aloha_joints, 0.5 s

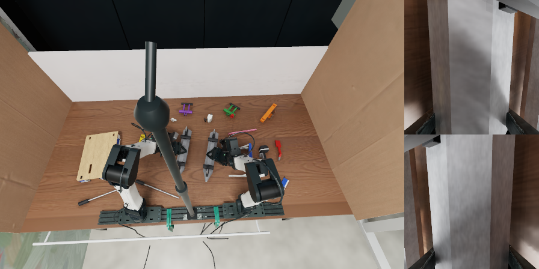R joints 10 86 27 5 -31 39, 288 -114 47, 41 59 -69, -16 -70 -69, 50. L joints -16 104 51 -14 39 -19, 319 50 50, 13 -69 -71, -14 -72 68, 50. Camera -149 -35 1010, 51 -3 -86, -5 -100 0
[-0.271, 1.807, 0.897, -0.248, 0.686, -0.335, 0.52, 0.170, 1.494, 0.474, 0.080, -0.545, 0.677, 0.52]

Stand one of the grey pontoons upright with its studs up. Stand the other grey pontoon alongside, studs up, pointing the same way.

[-0.279, 1.835, 0.910, -0.230, 0.727, -0.326, 0.07, 0.156, 1.485, 0.456, 0.083, -0.581, 0.675, 0.07]
